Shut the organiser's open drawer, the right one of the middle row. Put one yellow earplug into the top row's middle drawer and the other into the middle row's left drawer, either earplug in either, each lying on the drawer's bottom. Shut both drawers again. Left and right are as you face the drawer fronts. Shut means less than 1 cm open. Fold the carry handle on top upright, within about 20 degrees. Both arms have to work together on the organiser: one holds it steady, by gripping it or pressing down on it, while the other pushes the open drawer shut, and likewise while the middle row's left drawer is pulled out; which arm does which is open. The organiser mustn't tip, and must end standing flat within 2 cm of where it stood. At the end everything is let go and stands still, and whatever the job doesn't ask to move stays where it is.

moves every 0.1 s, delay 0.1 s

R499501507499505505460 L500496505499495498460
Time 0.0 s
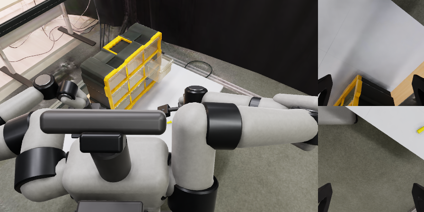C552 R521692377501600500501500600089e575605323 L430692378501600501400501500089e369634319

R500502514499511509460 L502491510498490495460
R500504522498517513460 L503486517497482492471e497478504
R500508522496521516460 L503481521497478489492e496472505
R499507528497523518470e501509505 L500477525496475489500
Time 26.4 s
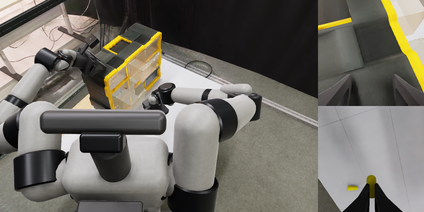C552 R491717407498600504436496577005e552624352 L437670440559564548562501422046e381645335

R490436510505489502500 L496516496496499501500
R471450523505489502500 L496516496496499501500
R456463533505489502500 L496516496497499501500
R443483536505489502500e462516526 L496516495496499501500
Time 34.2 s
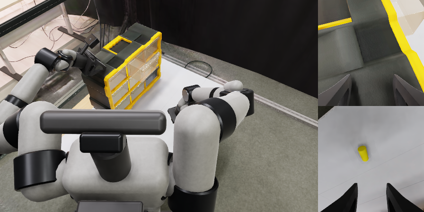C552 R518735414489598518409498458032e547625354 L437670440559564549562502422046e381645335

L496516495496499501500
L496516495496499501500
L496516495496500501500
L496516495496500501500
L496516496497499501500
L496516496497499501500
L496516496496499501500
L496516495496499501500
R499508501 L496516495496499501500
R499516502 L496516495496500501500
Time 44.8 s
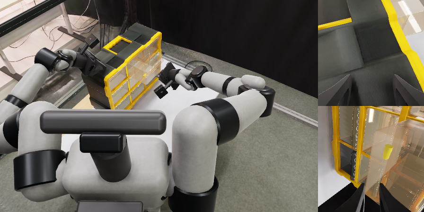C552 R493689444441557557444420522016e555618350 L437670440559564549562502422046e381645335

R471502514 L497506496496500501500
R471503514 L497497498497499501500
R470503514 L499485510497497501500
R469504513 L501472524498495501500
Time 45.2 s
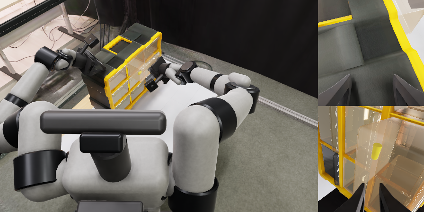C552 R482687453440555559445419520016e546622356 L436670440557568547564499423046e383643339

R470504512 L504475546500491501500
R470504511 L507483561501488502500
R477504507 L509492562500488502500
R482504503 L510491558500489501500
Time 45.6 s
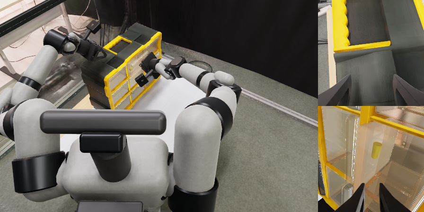C552 R473687459440555559445419520016e537625361 L436669460547571552576498435046e394638352

R487504501 L509486546502492501500
R488504501 L510484535503495500500
R491504499 L507487520503498500500
R494504497 L504490509
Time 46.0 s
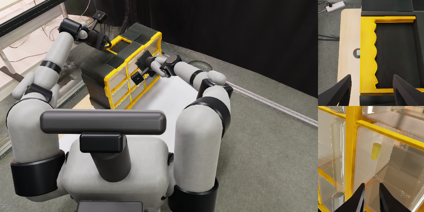C552 R470687461440555558445419520016e533626362 L439668473541572556582498442046e407632361

R496504496 L501491504
R497503496 L499491504
R498503496 L498492504
R498503497 L499492504
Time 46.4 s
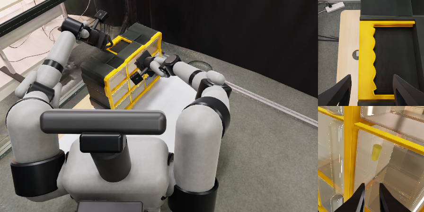C552 R469688461440555558445419520016e532626363 L439667473542572556582498442046e408632362

R499502498 L499492503
R498500499 L499494502
L500498501
hold
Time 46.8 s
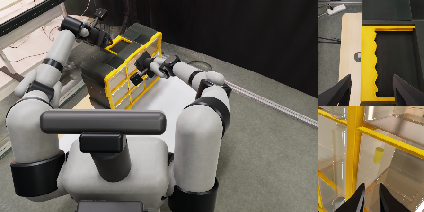C552 R469688461440556558445419520016e533626362 L439666474541571557581499442046e408631362

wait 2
R509500493 L502506506
R519500487 L505513511
R541501479 L508517509
R557501473 L511515506
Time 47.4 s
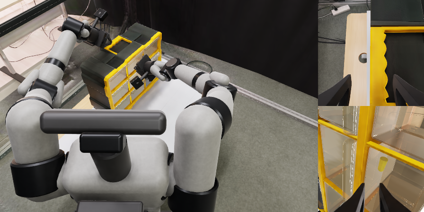C552 R473690453438556555445419521016e540624359 L439670478540571558582501443046e411630364

R564503468 L508512505
R562502467 L505512504
R548501474 L505508501
R536499482 L504503499
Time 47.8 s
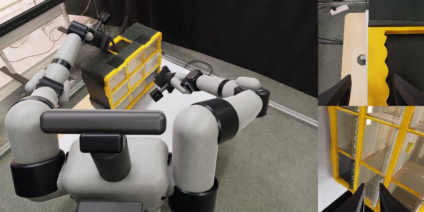C552 R494693438440557555444420522016e555619350 L440674479540571558582501443046e415630365

R518496493 L503501499
R506495500e506501495 L503501499
R502495503e503503498 L503501499
R503497503 L503501499
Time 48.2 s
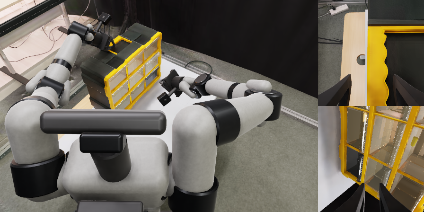C552 R497691437439556557445419521016e559617346 L440674479540571558582501443046e415630365

R505501501 L502501499
R505501501 L502501500
R503501501
R502500501
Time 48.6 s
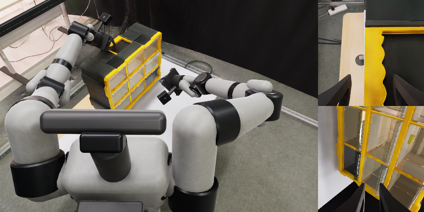C552 R498691437440556557445419520016e559617346 L441674479541571558582500442046e416630365

hold
hold
L499500500500499500495
L499500500500499500495
L499501500500499500492
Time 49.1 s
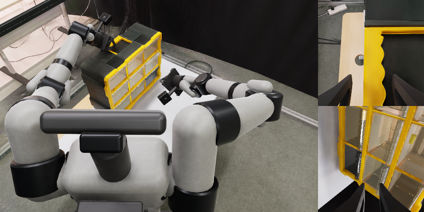C552 R498691437440556557445419520016e559617346 L441674479541571558582500443041e416630365

L500501499500499500492
L500500499500500500492
L500501499499500500492
L500502499499500500492
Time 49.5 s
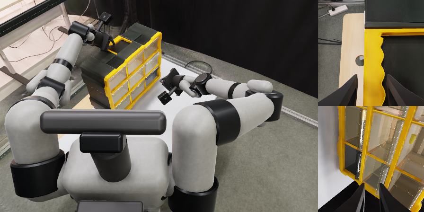C552 R498691437440556557445419520016e559617346 L441673480540571558582500443029e416630365

L499501500500499500492
L499498500502500503492
L500496500504500507492
L500491500508500512492
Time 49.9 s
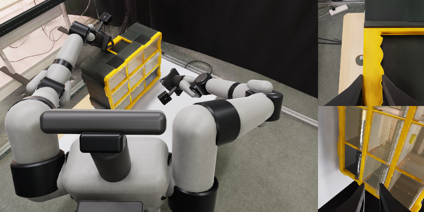C552 R498691437440556557445419520016e559617346 L441673479539571559582503443020e415631365

L500488500511500516495
L501486499513500519495
L502485498514500520506
L504486498515500521500
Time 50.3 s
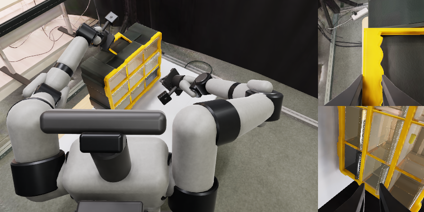C552 R498691437440556557445419520016e559617346 L442668479522568570578530446020e411635362

L505486497514500521500
L505487496514500521500
L506488496514500520500
L508489495515501520500
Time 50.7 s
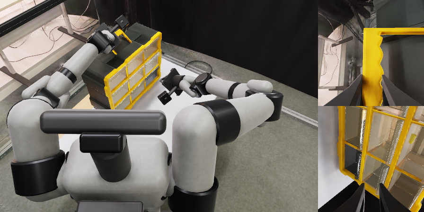C552 R498691437440556557445419520016e559617346 L444662477502554584562565457020e410637361

L509490494515501521500
L509491493514500521500
L510492493514500521500
L510493493514500521500
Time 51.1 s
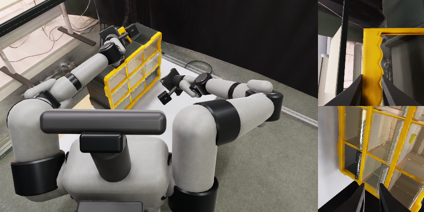C552 R498691437440556557445419520016e559617346 L448658475489533594538588473020e410638360

L510494493513500520500
L509497493512499519500e510512498
L509499493512499518500e511515498
L507500495509499513500
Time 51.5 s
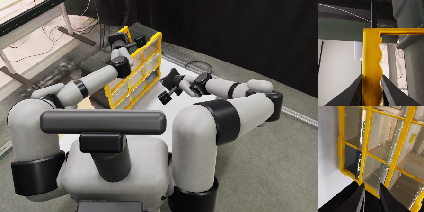C552 R498691437440556557445419520016e559617346 L452656472484513598515598489020e413640359

L504500497506500509500
L501501499503500505500
Le502507498
Le501507498
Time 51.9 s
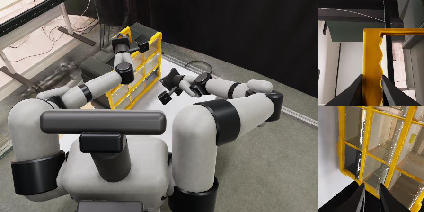C552 R498691437440556557445419520016e559617346 L453656471483504598505600497020e415642359

hold
hold
L500501500499500500523
L500501500499500500523
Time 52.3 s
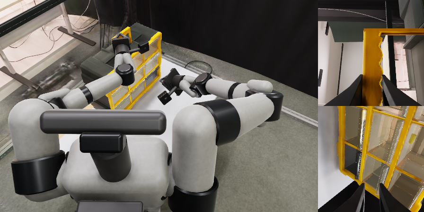C552 R498691437440556557445419520016e559617346 L453656471482503598504600497028e415644359

L500500500500500500514
Le502509497
L502498490e496511493
L507500479
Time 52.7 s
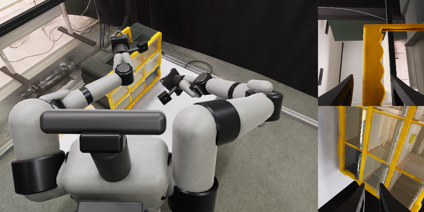C552 R498691437440556557445419520016e559617346 L452655470481503598504600498041e414645358

L510497465
L504495457
L502495463
L501496473
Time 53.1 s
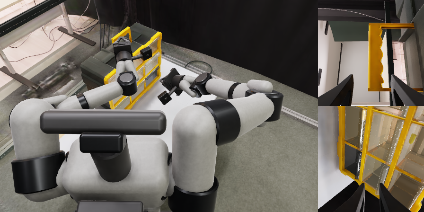C552 R498691437440556557445419520016e559617346 L457654455483504598505600497041e409647354

L499497486e495506494
L500498496e499506496
L498501500
L498498500
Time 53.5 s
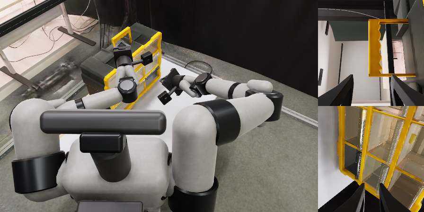C552 R498691437440556557445419520016e559617346 L457654451483504598504600497041e407648353

L498497500
L499498500
hold
hold
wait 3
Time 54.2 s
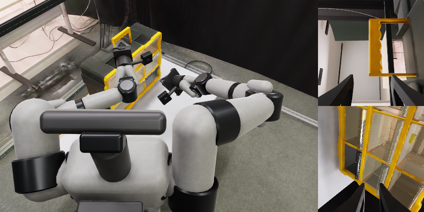C552 R498691437440556557445419520016e559617346 L457654451483504598504600497041e407648353

hold
hold
hold
hold
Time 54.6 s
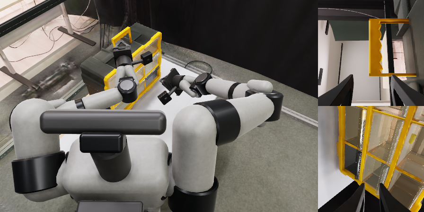C552 R498691437440556557445419520016e559617346 L457654451483503598504600497041e407648353

hold
hold
hold
hold
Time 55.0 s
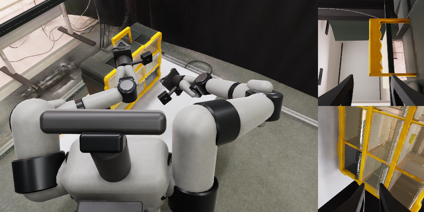C552 R498691437440556557445419520016e559617346 L457654451482503598504600497041e407648353

hold
hold
hold
hold
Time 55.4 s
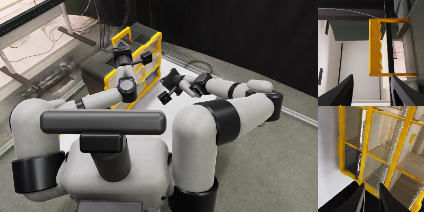C552 R498691437440556557445419520016e559617346 L457654451482503598504600497041e407648353

done
